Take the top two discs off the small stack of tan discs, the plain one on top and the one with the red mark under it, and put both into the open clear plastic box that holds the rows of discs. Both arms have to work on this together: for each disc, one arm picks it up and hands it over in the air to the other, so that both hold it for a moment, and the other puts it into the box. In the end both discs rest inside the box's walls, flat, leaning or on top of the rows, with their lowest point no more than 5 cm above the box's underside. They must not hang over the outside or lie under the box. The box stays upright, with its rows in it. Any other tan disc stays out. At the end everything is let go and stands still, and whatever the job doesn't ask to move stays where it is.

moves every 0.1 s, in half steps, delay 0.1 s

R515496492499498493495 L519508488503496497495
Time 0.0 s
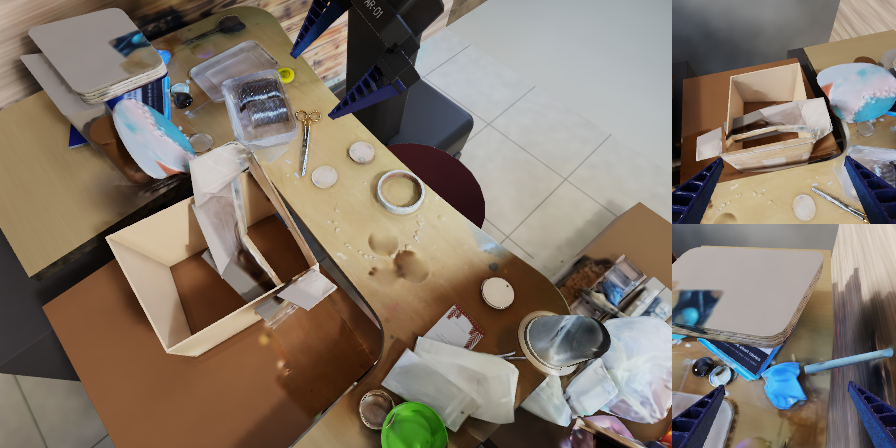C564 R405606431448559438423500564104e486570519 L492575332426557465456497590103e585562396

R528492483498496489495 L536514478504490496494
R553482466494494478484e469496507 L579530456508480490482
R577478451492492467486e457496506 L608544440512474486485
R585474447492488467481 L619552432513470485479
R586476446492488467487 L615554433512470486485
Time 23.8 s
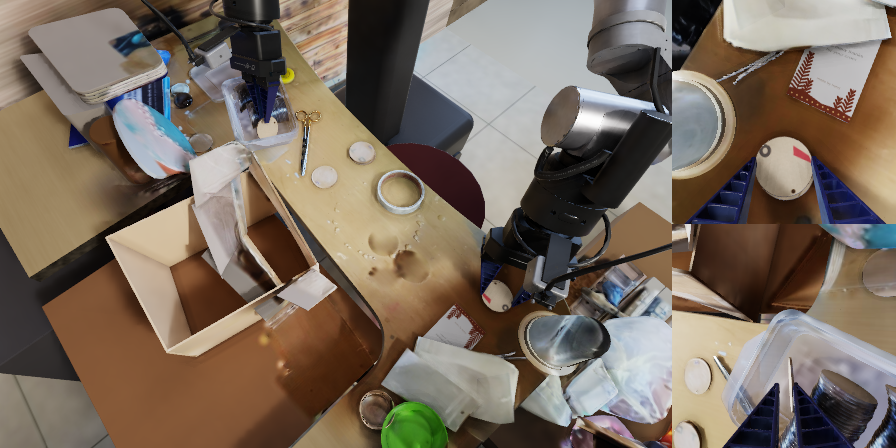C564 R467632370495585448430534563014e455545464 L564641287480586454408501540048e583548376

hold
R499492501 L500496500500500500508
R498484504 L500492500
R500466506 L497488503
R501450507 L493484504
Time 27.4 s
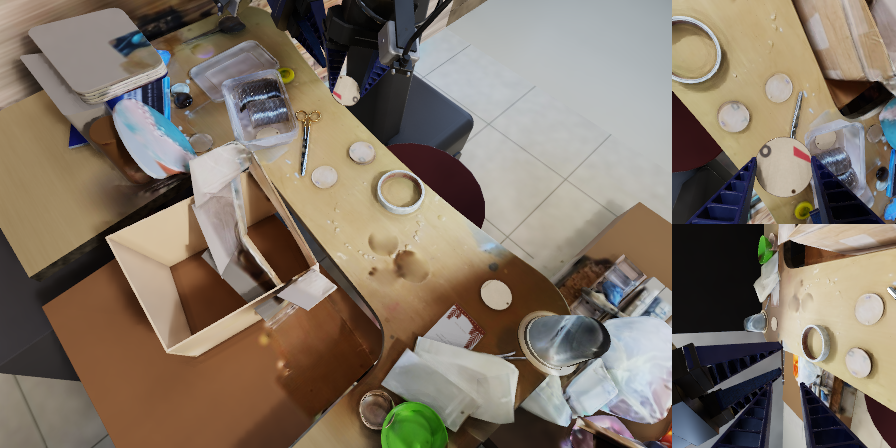C564 R498597368541545421464588532025e445551484 L504602358472594479406469485047e579561390

R504504499 L494498505e502496493
hold
hold
hold
hold
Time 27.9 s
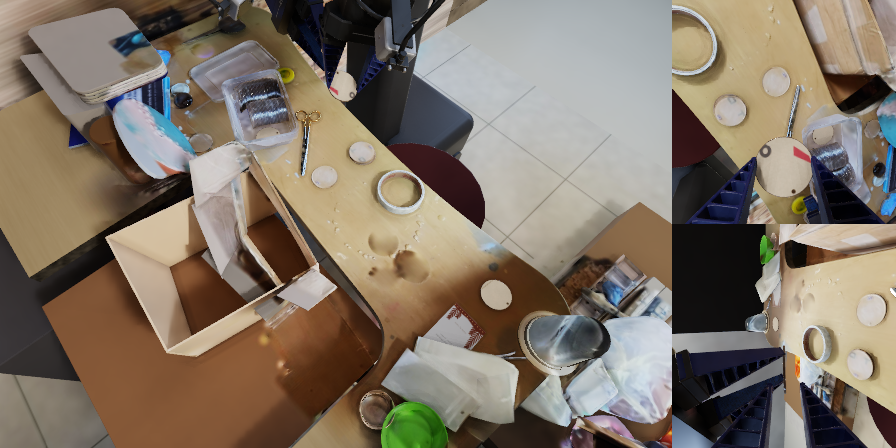C564 R498598367542545421465588531025e446551483 L503602359472594480406469485047e579560389

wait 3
R505504490
R511508482
R514512477500500500493
R513516475500500500493
R508512482500500500489
R503508489500502500492
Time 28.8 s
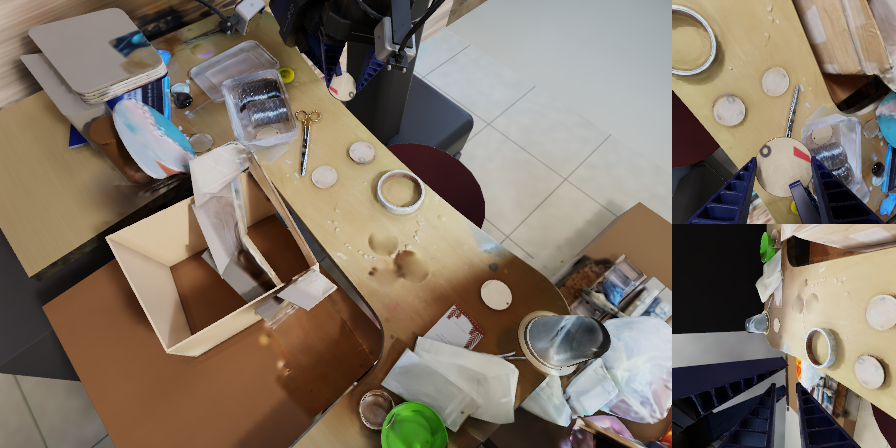C564 R501600362542544421465589531017e449551478 L503602359472594480406468485047e579560389

R500504494500502500485
R501502499501500499489
hold
hold
hold
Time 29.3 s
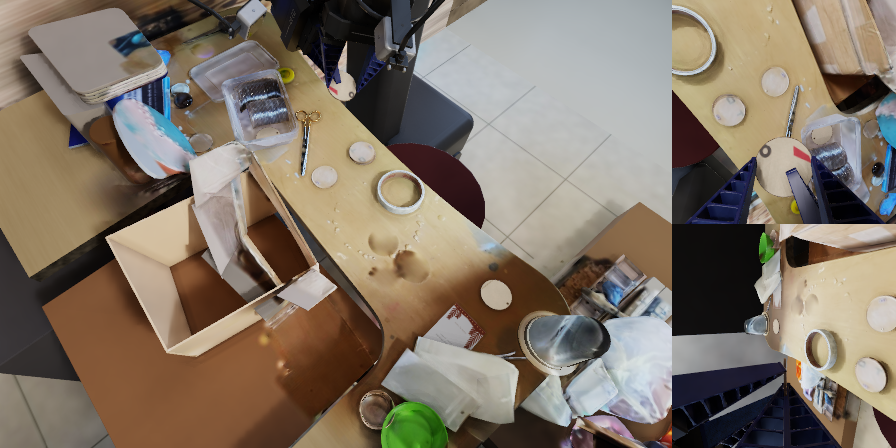C564 R502601361542544421465589531001e450551477 L503602359472594480406468485047e579560389

hold
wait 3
L500498500500500500514
L501498499500500500512
R492496510 L507490493499500499506e518474473
R485494516 L510482488e526464460
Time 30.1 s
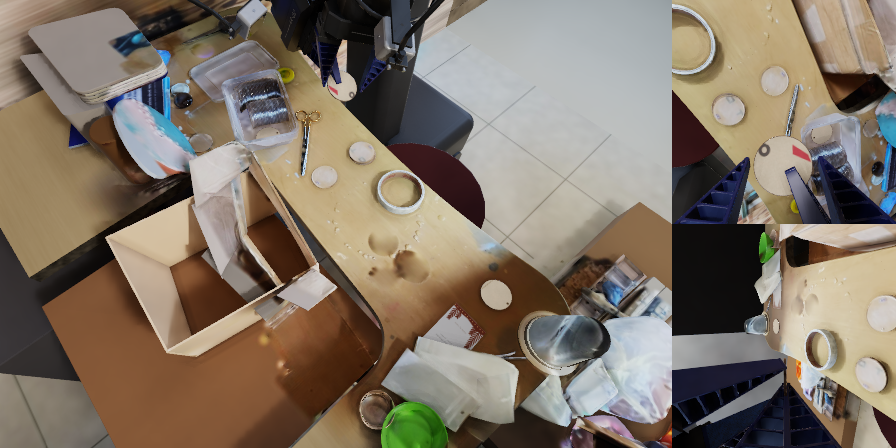C564 R502601361542544421465589531001e449551477 L503601359472594480406468484059e580559388

R459500526508502512500 L521480467
R439506534516504523500 L531480453
R419512530522504536499 L537490445e541460476
R410522525528504542499 L531500450e539460478
R407532517528504545499 L526506466
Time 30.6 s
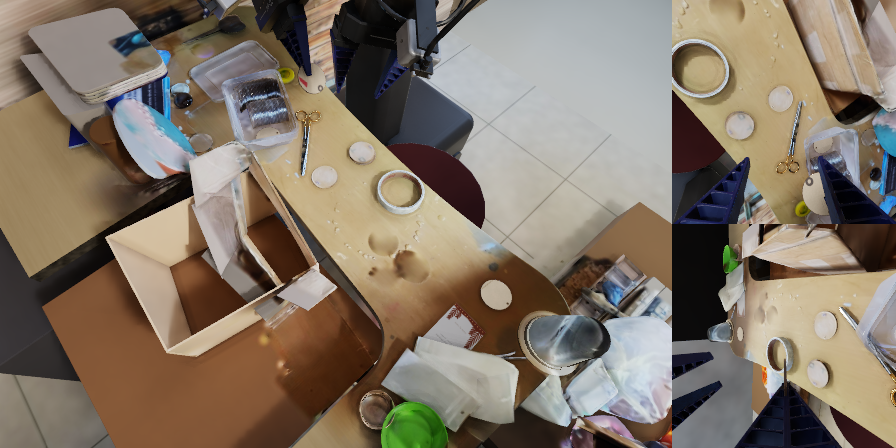C564 R487604369529563428450574545002e444547479 L509597350471594480406468485059e587551381

R409542515528504545499 L517504480
R427552512528504540499 L508502490
R444554507524504535499 L503500494e512480489
R469544504517504525499 Le513478488
R484532503511502515499 L504502499
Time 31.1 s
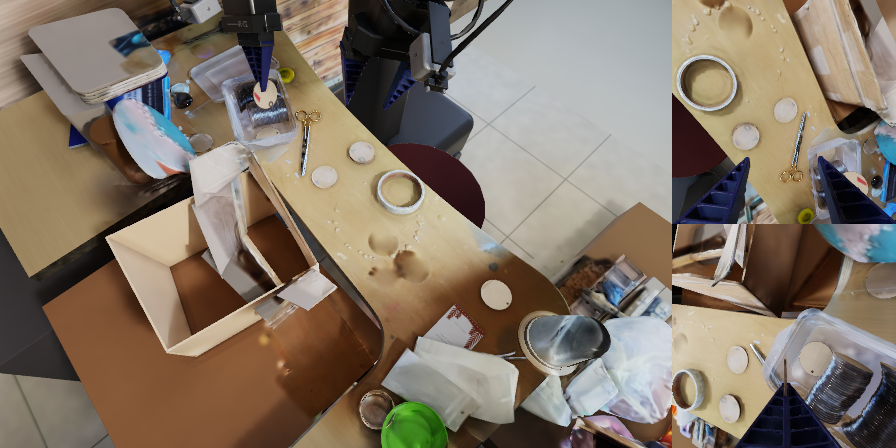C564 R468616372500584445431540561002e445541469 L511598346472594479406468485059e591547379

R493516501504500507499 L503504500
R496506501
hold
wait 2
R500514497
R502526496
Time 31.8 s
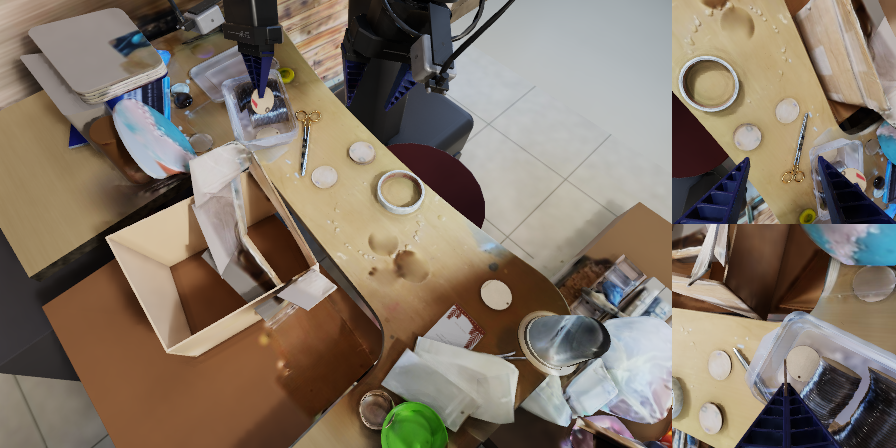C564 R467620372495585448430534562002e448541466 L511598346472594480406469485059e591546378

R503542494
R502554493
R499550496
R496540498
R497526500
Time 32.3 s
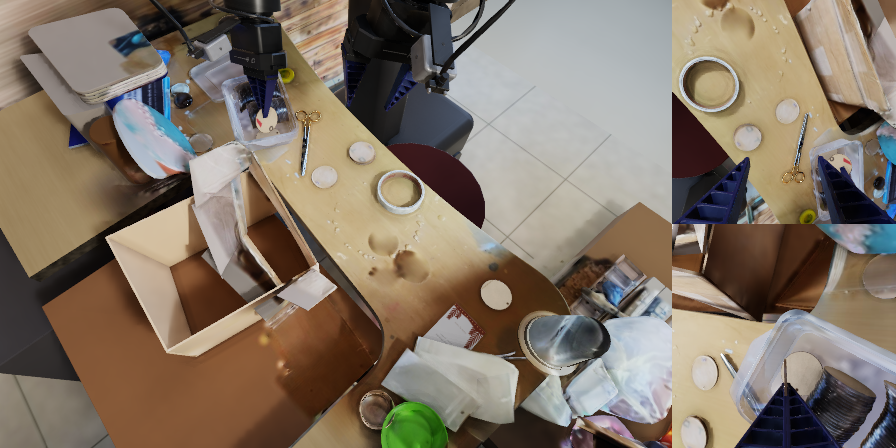C564 R467630370495585447429534562002e453544464 L512598346472594480406469485059e591546378

R501518501
R501508501
R501504501e497494497
hold
hold
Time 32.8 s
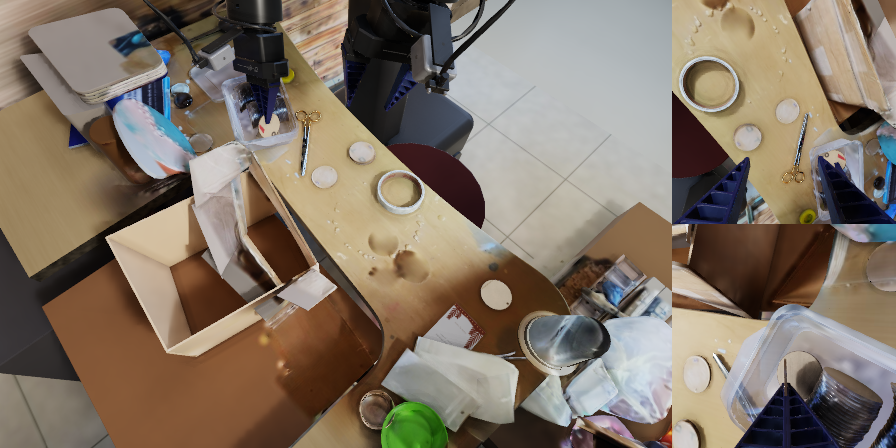C564 R468633370496585448430534562002e455544463 L512598346472594480406469485059e591546378

R496500501
R496500501
hold
hold
hold
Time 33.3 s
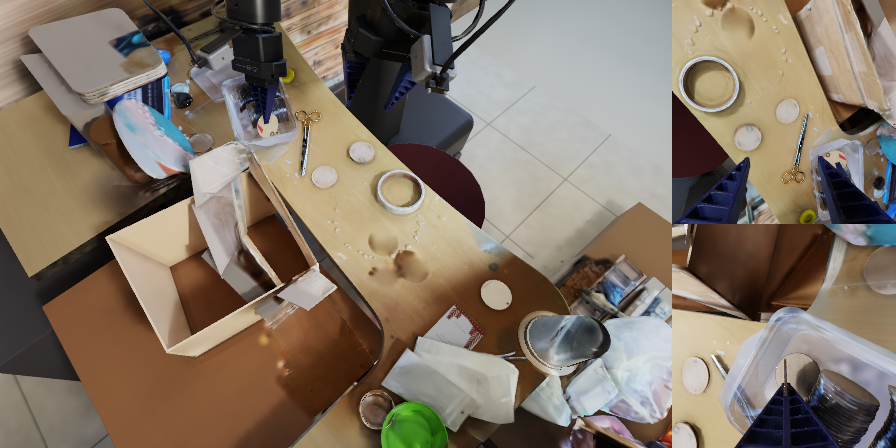C564 R467633370495585448430534562002e455544463 L512598346472594480406469485059e591546378

R500502500500500500514
R500502500500500500513
R501494501500500500509
R503486503
R500466506
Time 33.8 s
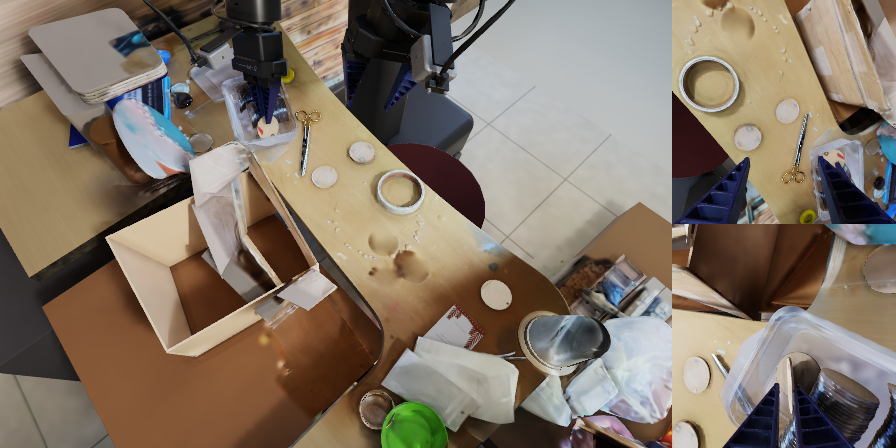C564 R468632370495585448430534563014e453543463 L512598346472594480406469485059e591546378

R498448507
R501428507499498499512
R505418509499498499512
R504434504499500501510
R504456502499498501505
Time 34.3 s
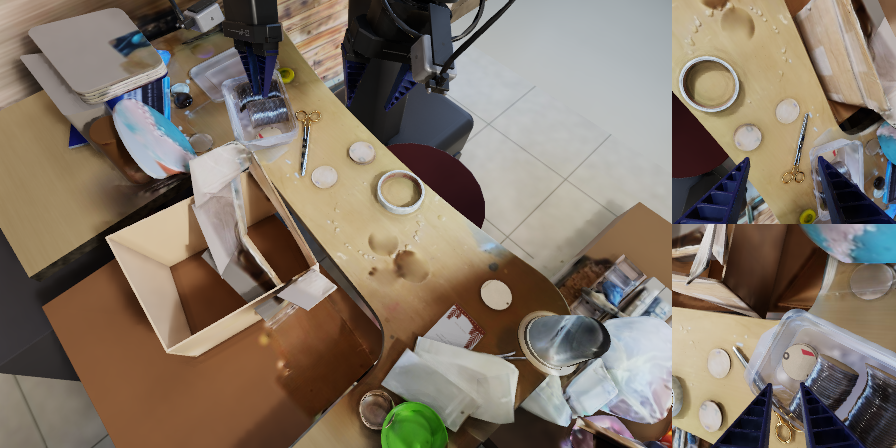C564 R467617373495586448430534563026e446539466 L512598346472594480406469485059e591546378

R501480501
R497492500
hold
hold
hold
